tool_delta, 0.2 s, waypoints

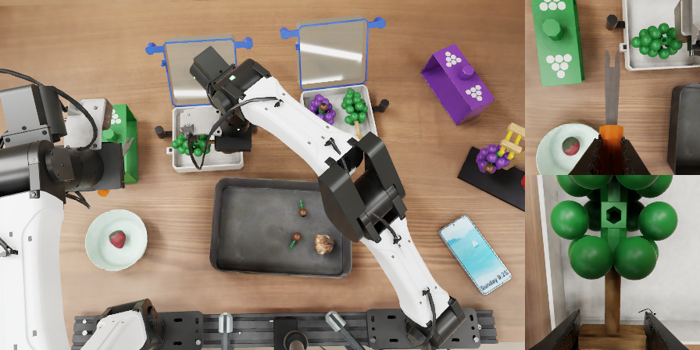R -77 843 339, -20 98 0, -6 -1 100, 36. L -244 670 229, 11 93 36, 99 -12 0, 15. Camera 902, -1 95 30, 100 1 0

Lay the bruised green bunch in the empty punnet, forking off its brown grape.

R492493511503497501514 L500500500500500500485
